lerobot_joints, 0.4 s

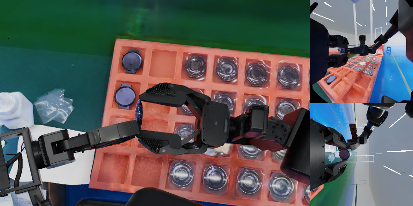R joints -54 -55 93 -118 -54 -29 20, 295 79 150, 2 98 17, 100 -2 0, 55. L joints -77 105 -105 -146 -39 -20 14, 266 90 150, 37 -91 -17, 0 18 -98, 22. Camera 149 37 906, 22 2 -98, 10 -100 0
{"right_j1.pos": -54.5, "right_j2.pos": -55.5, "right_j3.pos": 93.0, "right_j4.pos": -118.3, "right_j5.pos": -53.9, "right_j6.pos": -29.4, "right_j7.pos": 19.5, "right_grip.pos": 66, "left_j1.pos": -76.7, "left_j2.pos": 105.2, "left_j3.pos": -105.2, "left_j4.pos": -146.4, "left_j5.pos": -38.6, "left_j6.pos": -20.4, "left_j7.pos": 14.0, "left_grip.pos": 26}

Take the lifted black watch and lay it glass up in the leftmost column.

{"right_j1.pos": -58.3, "right_j2.pos": -58.2, "right_j3.pos": 93.4, "right_j4.pos": -123.2, "right_j5.pos": -54.2, "right_j6.pos": -20.0, "right_j7.pos": 17.7, "right_grip.pos": 17, "left_j1.pos": -79.0, "left_j2.pos": 107.8, "left_j3.pos": -98.2, "left_j4.pos": -142.3, "left_j5.pos": -32.3, "left_j6.pos": -30.2, "left_j7.pos": 6.7, "left_grip.pos": 92}
